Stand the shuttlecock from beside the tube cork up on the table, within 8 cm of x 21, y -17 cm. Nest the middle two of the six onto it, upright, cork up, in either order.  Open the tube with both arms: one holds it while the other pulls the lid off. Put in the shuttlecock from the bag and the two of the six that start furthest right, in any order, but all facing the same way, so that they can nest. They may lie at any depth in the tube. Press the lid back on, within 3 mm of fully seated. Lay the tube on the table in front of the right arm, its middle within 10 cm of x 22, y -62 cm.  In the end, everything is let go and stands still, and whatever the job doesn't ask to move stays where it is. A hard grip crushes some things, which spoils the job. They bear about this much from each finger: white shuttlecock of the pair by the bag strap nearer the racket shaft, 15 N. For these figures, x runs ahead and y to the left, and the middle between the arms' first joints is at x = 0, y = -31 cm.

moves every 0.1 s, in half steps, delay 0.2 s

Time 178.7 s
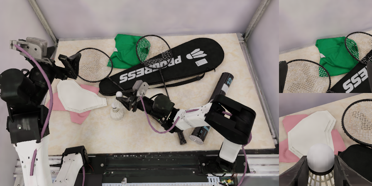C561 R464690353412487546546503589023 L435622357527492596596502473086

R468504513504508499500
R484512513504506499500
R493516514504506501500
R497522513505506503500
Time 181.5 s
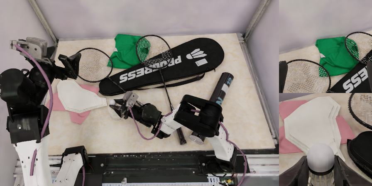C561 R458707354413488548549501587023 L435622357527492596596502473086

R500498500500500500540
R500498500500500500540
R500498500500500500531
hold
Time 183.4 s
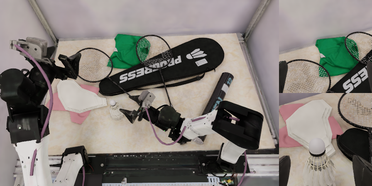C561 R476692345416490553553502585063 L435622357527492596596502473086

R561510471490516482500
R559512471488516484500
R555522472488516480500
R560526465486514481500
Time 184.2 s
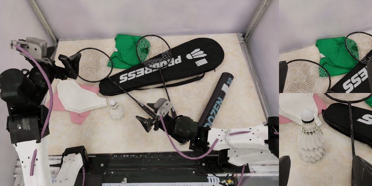C561 R494688335423502564564501577063 L435622357527492596596502473086

R529530482489508486500
R527520484492506489500
R526518486492506491500
R524518487492506491500
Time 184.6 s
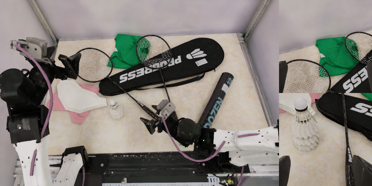C561 R498689334426507567567500574063 L435622357527492596596502473086

R524520487492506491500
R519518486492504491500
R514516489492504493500
R511516492495502495500
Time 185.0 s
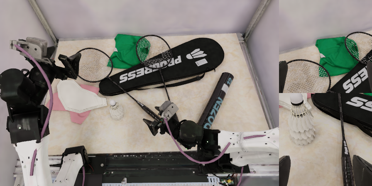C561 R501690333428510569569499572063 L435622357527492596596502473086

R505514493495500495500
R503510493
R503510493
R503508493
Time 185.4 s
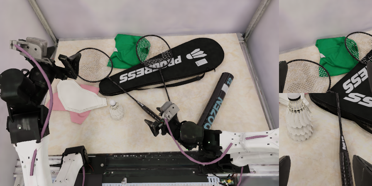C561 R502691332429512569570498572063 L435622357527492596596502473086

R501504494
R501502496
hold
hold
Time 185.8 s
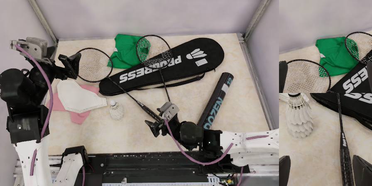C561 R502692332429513569569499572063 L435622357527492596596502473086

hold
hold
hold
hold
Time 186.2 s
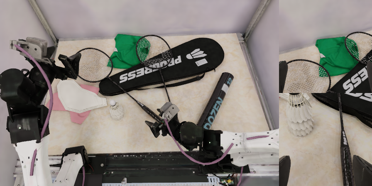C561 R502692332429514569569499572063 L435622357527492596596502473086

hold
hold
hold
hold
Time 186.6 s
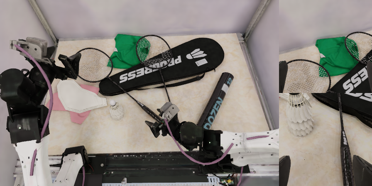C561 R502692332429514569569499572063 L435622357527492596596502473086

hold
hold
hold
hold
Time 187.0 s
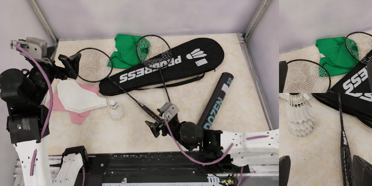C561 R502692332429514569569499572063 L435622357527492596596502473086

hold
hold
hold
hold
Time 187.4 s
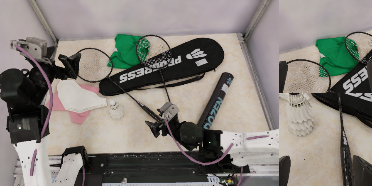C561 R502692332429514569569499572063 L435622357527492596596502473086

done
